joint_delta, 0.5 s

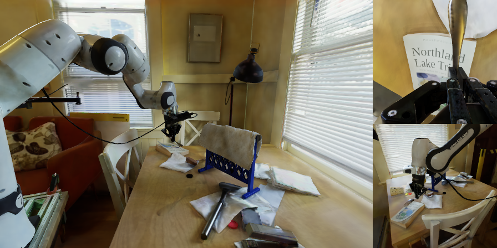R joints 23 47 17 -83 -16 139 -58, 616 469 110, 14 15 -98, -96 -23 -17, 8. Camera 286 -528 430, 38 90 -21, 92 -39 1

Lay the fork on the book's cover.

R568642485735480405487493
